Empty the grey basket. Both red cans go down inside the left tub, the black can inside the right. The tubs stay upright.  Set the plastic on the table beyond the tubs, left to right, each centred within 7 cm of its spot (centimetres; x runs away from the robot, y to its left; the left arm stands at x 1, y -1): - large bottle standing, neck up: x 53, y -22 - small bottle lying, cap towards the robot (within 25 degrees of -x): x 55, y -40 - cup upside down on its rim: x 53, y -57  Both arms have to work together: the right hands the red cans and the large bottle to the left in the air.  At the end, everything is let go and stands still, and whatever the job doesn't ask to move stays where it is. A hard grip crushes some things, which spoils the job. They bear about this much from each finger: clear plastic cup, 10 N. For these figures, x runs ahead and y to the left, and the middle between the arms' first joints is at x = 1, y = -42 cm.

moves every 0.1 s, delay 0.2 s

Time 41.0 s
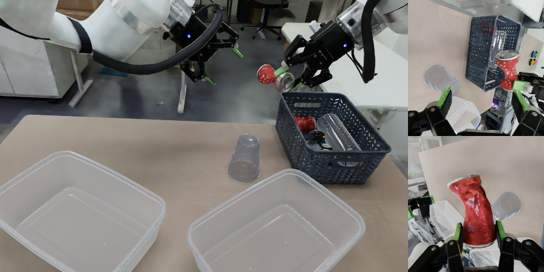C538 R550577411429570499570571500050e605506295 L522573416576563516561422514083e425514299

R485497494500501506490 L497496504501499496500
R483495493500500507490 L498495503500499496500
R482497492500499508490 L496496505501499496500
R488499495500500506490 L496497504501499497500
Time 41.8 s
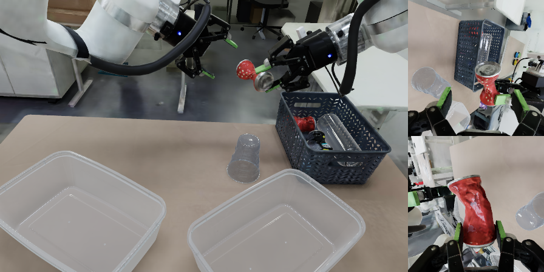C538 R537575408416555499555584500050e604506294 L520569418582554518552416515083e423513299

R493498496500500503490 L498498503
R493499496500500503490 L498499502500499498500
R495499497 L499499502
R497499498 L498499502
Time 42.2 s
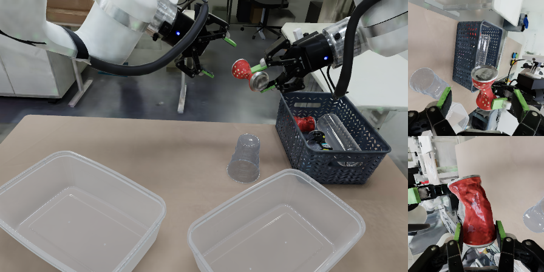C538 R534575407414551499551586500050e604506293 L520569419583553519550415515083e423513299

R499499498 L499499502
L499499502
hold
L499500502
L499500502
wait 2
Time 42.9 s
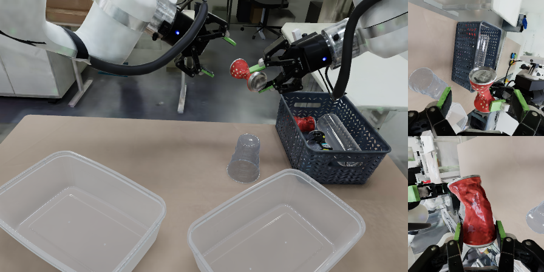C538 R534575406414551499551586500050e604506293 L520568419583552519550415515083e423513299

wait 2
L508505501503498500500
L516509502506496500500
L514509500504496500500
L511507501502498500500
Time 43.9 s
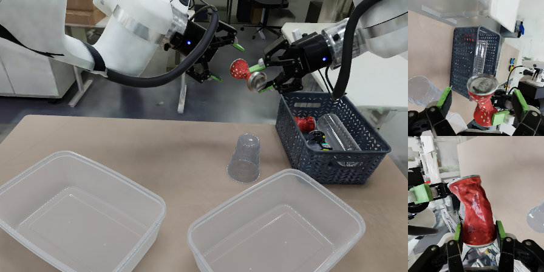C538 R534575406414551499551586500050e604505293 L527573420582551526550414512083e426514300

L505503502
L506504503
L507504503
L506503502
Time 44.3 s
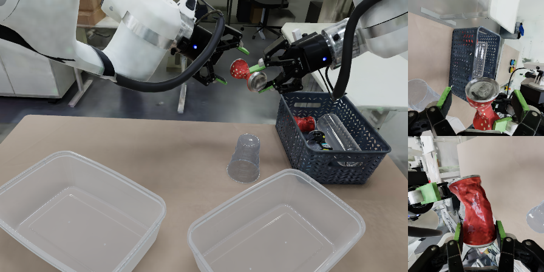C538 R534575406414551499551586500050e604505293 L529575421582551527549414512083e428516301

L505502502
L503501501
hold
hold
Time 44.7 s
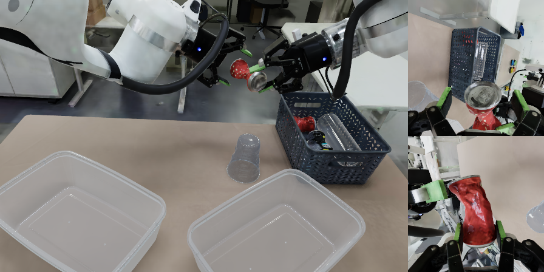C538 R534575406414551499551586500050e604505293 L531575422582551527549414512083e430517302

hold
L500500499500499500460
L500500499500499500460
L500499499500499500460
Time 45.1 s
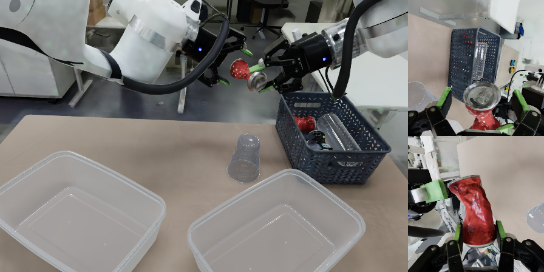C538 R534575406414551499551586500050e604505293 L531575422582550527549414512080e430517302

L499499499500500500460
L499500499500500500460
L499500499500500500460
L499500499500500500460
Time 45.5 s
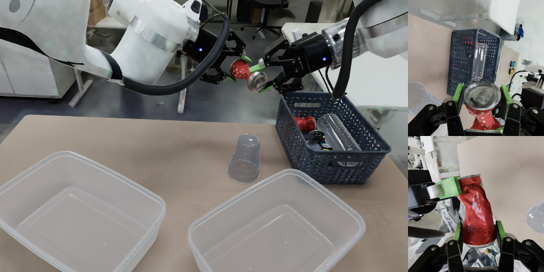C538 R534575406414551499551586500050e604505293 L531575422582550528549414512050e430517302

L500500499500500500460
R500500500500500501520 L500500499500500500460
R500500500500500501520
R500500501500500501520
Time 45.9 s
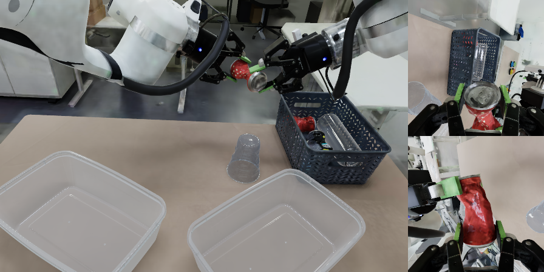C538 R534575406414551499551586500050e604505293 L531575422582550528549414512049e430517302

R501500501501500500513
R511494501
R521488501
R529484500 L486500499500501503490
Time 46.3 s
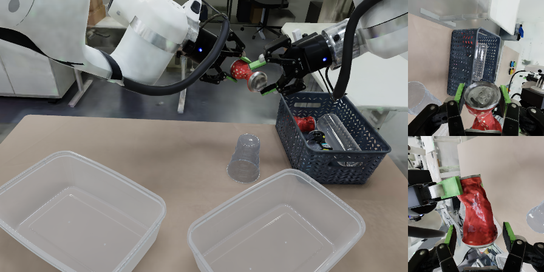C538 R535574406414551499551586501070e605505292 L531575422582550528549414512049e429516301

R528487499499499498500 L471500499499502505490
R527494499499499492500 L462501495498503507490
R528498498500500488500 L464502491499504508490
R527502497501500485500 L470505485499504509490
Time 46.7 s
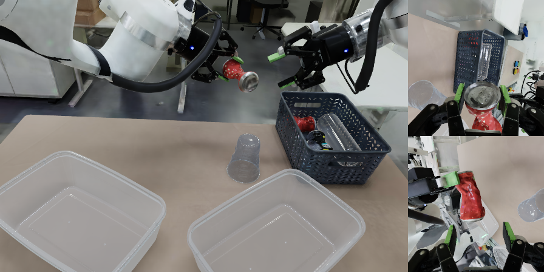C538 R548569406418557499557582501070e607505289 L520576421579556525556418511049e425514299

R525506497500500484500 L471506481499504509490
R522509498500500483500 L472506478499505509490
R521508498500500483500 L474507475500506510490
R521508497501500483500 L478508473500507510490
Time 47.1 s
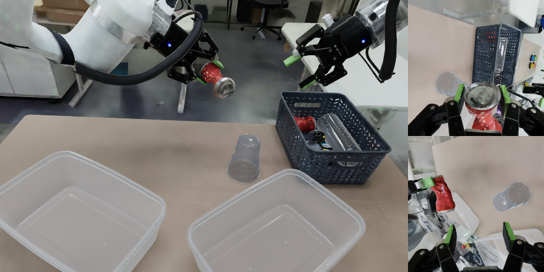C538 R559572405433574499574567502070e608504287 L509578413572566520566425506049e418510293

R522508498501500483500 L479509472500507510490
R522509498500501483500 L480509471500507510490
R521508498500500483500 L479508472500506510490
R521507498501500483500 L479508471500506510490
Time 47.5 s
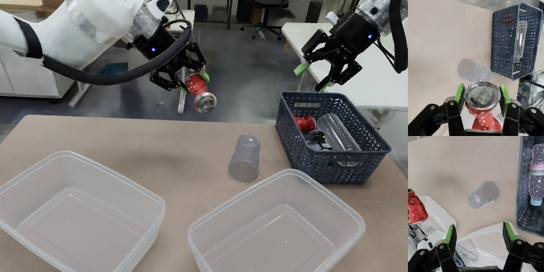C538 R568575403454589500589546502070e608503284 L500581401564576513576436498049e412507286

R521507498501500483500 L479508472501506510490
R522508497500500483500 L480508472501507510490
R522508497500500483500 L479508472500507510490
R522508497500500483500 L478509472500506510490
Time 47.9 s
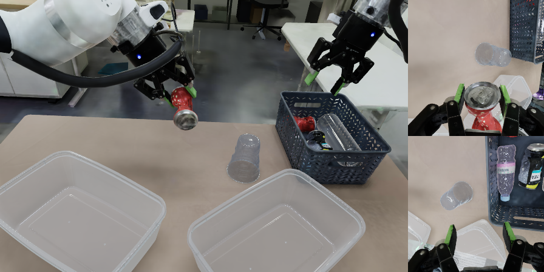C538 R578578403477597500597523503070e607503283 L492585389554584508584447489049e406505279

R522507497500500483500 L479508472501506510490
R522508496500500483500 L479508471501506510490
R522507497501500483500 L479508472500506510490
R522508497501500483500 L478508473500506510490
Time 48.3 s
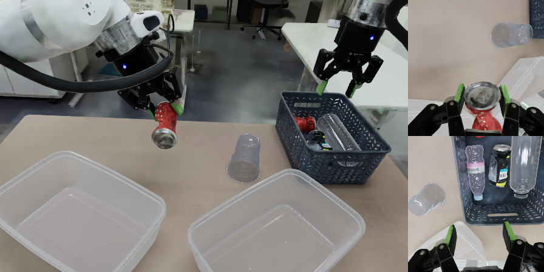C538 R587581402502600501600498503070e607503283 L484588377543590504589459479049e400504272

R522508497501501483500 L479508473501506510490
R521510496500501483500 L478507473501506510490
R521511497500500483500 L478508472501506510490
R520514498500500483500 L478507473501506510490
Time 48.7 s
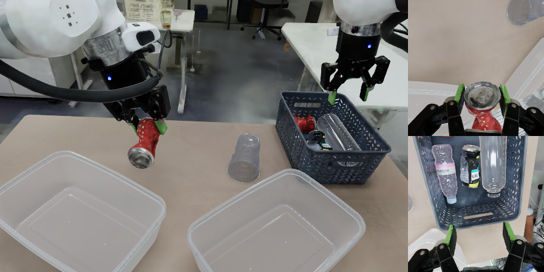C538 R595584400524597502597476503070e606503283 L477591366532595501591470471049e396504265

R519517499500500484500 L479508473501506510490
R517521498500500484500 L478508473501506510490
R516523499501500484500 L479507474501506510490
R509515499501500490500 L487504485500503506490
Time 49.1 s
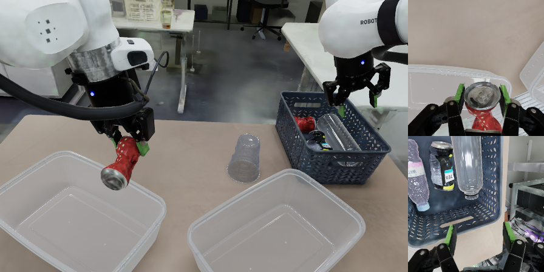C538 R603590399546589502589454503070e604504285 L469594355518598500590483461049e392505258

R504514501500500494500 L489503488500502505490
R504513501500500495500 L487505488500503506490
R504518500500500494500 L487504484501504507490
R502514500500500496500 L490501489501502504490
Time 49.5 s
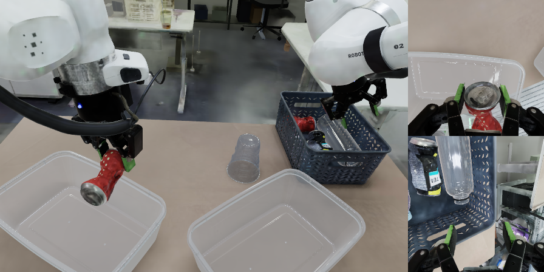C538 R607598399558581503581442503070e603504288 L463597347509600499589492455049e388506252

R502508500500500497500 L492502493501501503490
R501508501 L492502494500501503490
R500510501500500498500 L493502493500502503490
R500509501 L494500494500501503490
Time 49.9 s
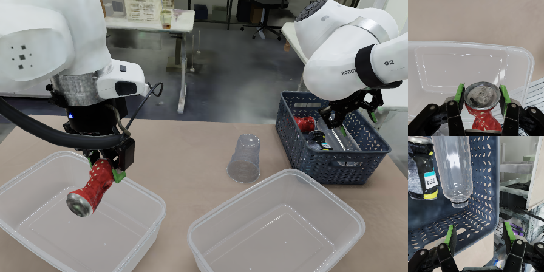C538 R607601399561579503579439503070e602505290 L461598343505600500588496452049e387507250

R500508500500500498500 L494501495501501503490
R500508500 L494501495501501503490
R500509501500500498500 L494501495
R500506501 L495501497500500502490
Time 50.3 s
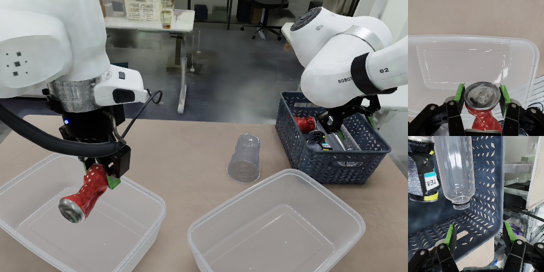C538 R607605399563578503578437502070e601505292 L459598341501600500587499450049e386508248

R500503501 L497500499
L498499501
L498499501
L498499501
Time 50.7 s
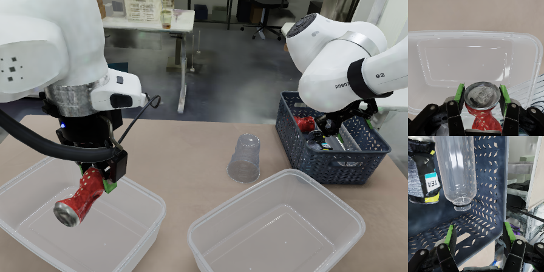C538 R607606399564577503577436502070e601506293 L458598340500600500586500450049e385508247

hold
L499500501
L499500501
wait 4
R500510500500500500485 L499512501
R500520499500501499485 L499524501
R500527499500501499488 L500533501
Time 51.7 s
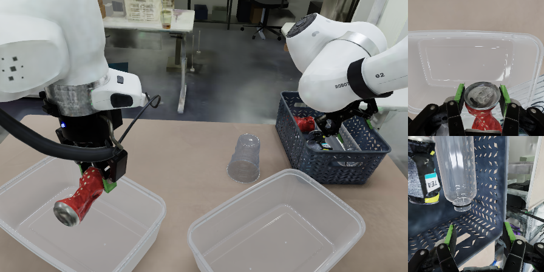C538 R607607399564577503577436503068e600506294 L458599340500600500587500450049e386508248

R500526500 L500531501
R502523500 L500529501
R505524499 L500530502
R509523500500501500500 L500531502
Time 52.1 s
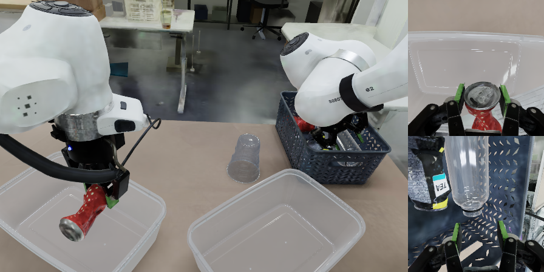C538 R608619399564577502577436502055e599508299 L457614340500600500587500450049e389507251

R512520501 L500529501
R509511501 L500518501
R507509500 L500514501
R506508499 L500513501
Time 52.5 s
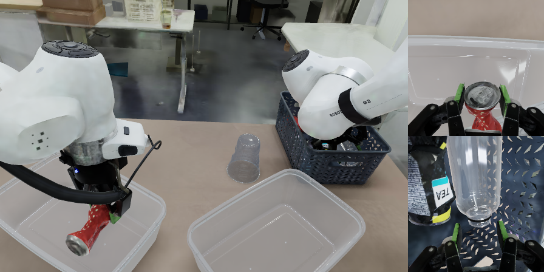C538 R612626399564577501577436502055e599509302 L457624340500600500587500450049e393505256

R509510500 L500516500
R507508500 L501512501
R505505500 L500508501
R504504499 L500507500
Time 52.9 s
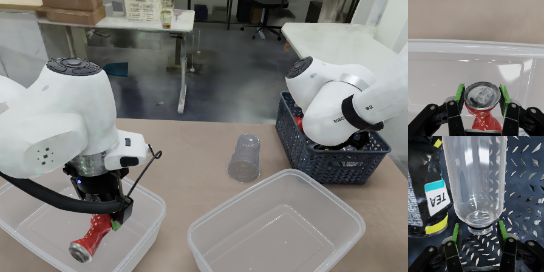C538 R614629399564577501577436502055e599510304 L458629340500600500587500450049e395505258

R505505500 L500508500
R504505500 L500508501
R504505500 L500508501
R504504500 L500507500
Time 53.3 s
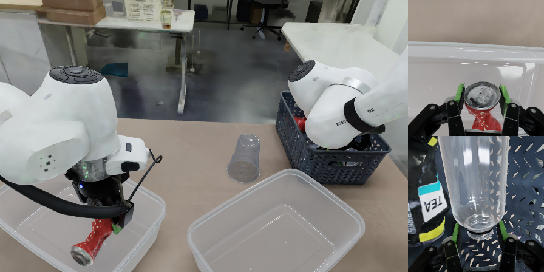C538 R616631399564577501577436502055e600510304 L457632340500600500587500450049e396504260

R503502500 L500503500
L500502500
L499502500
L499502500
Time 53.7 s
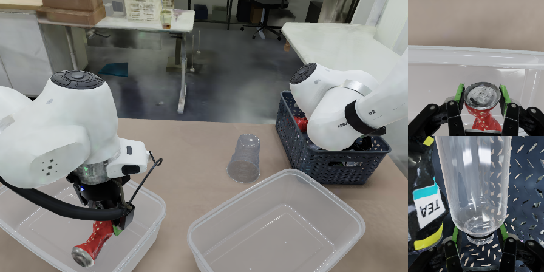C538 R617632399564577501577436502055e600510305 L458633340500600500587500450049e397504261

hold
hold
hold
hold
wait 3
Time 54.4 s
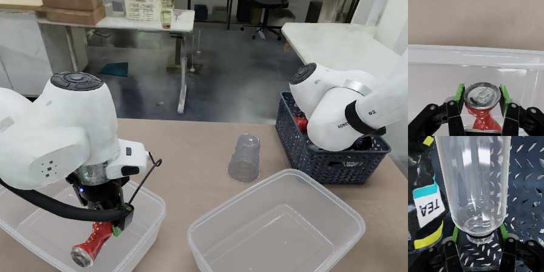C538 R617632399564577502577436502055e600510305 L457633340500600500587500450049e397504261

R500500500500500500460 L501500500500500500534
R500500500500500500460 L501499500500500500534
R500500500500500500460 L501499500500500500534
R499500500500500500460 L501499500500500500526
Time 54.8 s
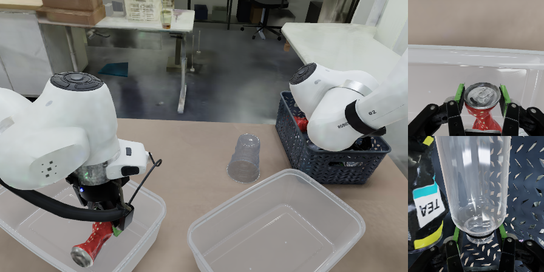C538 R617632399564577502577436502041e600510305 L457633340500600500587500450061e397504261

R499500500500500500462 L501499500500500500518
R499500500500500500462 L501499500500500500509
R495481499500500501462 L500481500
R490462499 L500464500
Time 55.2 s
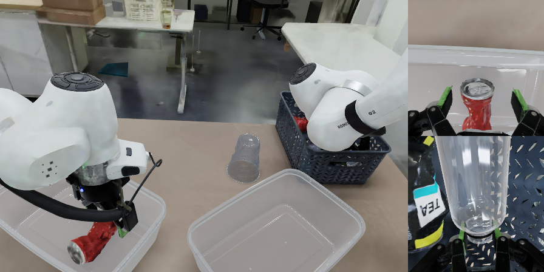C538 R616632399564577502577436502039e600509303 L457633340500600500587500450083e396505259

R488445498499500509490 L499448499
R488445498499500515490 L499448497
R494447499499500519490 L501450501499500499500
R493449499498500519490 L502449504499499498500
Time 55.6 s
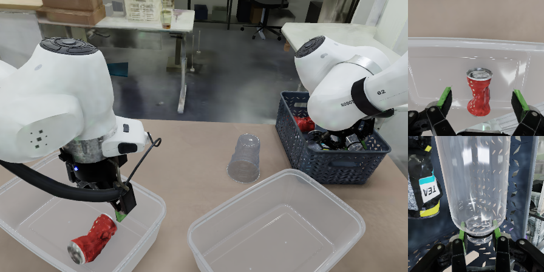C538 R612613399555584502584445501039e602506293 L457616341500600501587501450083e391506252

R488451499497501520490 L503453513498496495500
R486451500497502519490 L503458521497495493500
R482460500496504516490 L503473523497495493500
R478468501495505513490 L505483519497496495500
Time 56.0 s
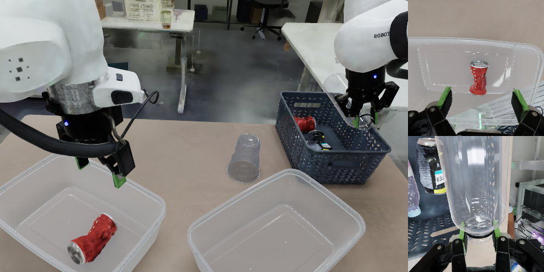C538 R608591399529596500596471500039e606503284 L458596347506600500589494455083e388507249

R479477503494505511490 L505490514498497495500
R477478503494506510490 L504488519498496494500
R473478502493507510490 L504488524497494492500
R479485502495505507490 L504493518498496495500
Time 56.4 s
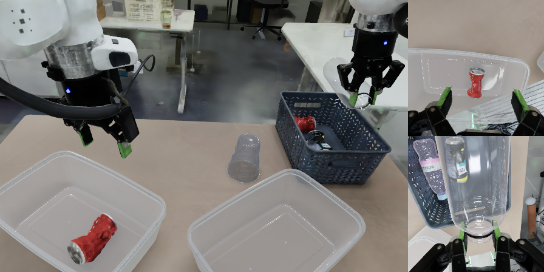C538 R598579399510599491599489492039e606504287 L460589356515599498592485463083e391506255

R480487503494505506490 L505493518498497495500
R475486502493508508490 L506490521498495493500
R468479504492509510490 L505487530497493490500
R469478504492508509490 L506490530497493491500
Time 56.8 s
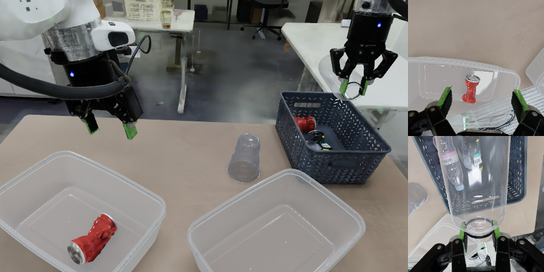C538 R589574399500599483599497484039e605506293 L462586363523597497593477470083e393505260

R470481503492508509490 L508489528498494491500
R470480503492509509490 L507488528499495491500
R470480504492509509490 L506488528501497490500
R470480503492508510490 L506488529502498490500
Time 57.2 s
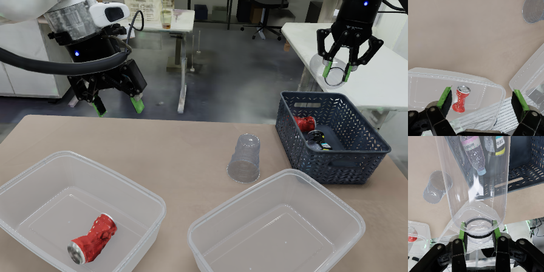C538 R577566400485595473595507471039e603509302 L464582376535593497591465480083e396504267

R469481503492508510490 L507488528505500488500
R469482503492509510490 L507488529507503487500
R467483503492509510490 L506490524510506488500
R466486502491510511490 L506491521511508489500
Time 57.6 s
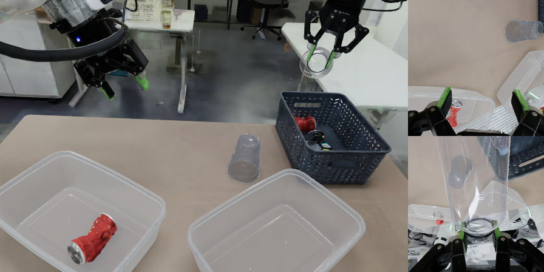C538 R564558401468589466589515457039e602512309 L467577388550587503585452477083e398504272

R466488502491510511490 L506492516512508490500
R466489502491510511490 L504494513512509491500
R465491502491510512490 L503495510513510492500
R464493502491511512490 L503494508513510492500
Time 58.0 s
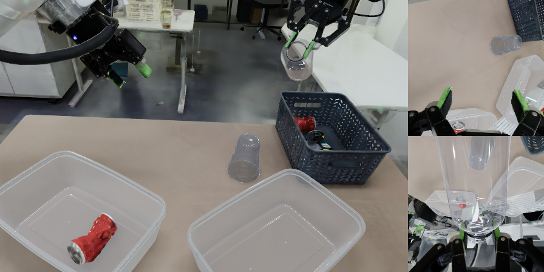C538 R550553402450578462578521441039e602515313 L469574395562578511574447459083e398504274

R465497501491511512490 L502495507513509492500
R464497499491511512490 L503495505513510493500
R464499499491512512490 L502496504513510493500
R464501500491512512490 L502496504513510493500
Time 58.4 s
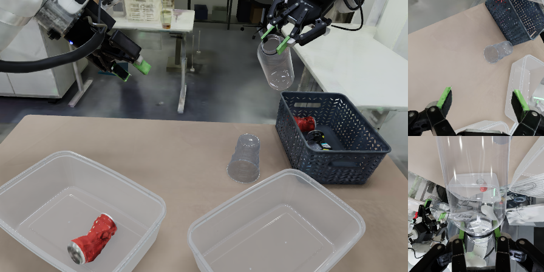C538 R535551403432563462564524426039e601514313 L470572399571569515561450438083e397504274

R464503499491511512490 L501497504514510494500
R464504499491511513490 L502497503514510494500
R465504500491512513490 L502497503514510494500
R465504499491512512490 L501497502514511495500
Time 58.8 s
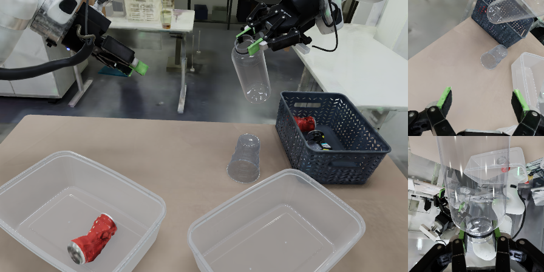C538 R520553403417545467546522414039e601512309 L470571400578560517547460421083e396505275

R465503499491512511490 L501497501513511495500
R465503500491512512490 L501497501513510495500
R465504500492512512490 L501498502514510495500
R468504500493511511490 L501497501513509495500
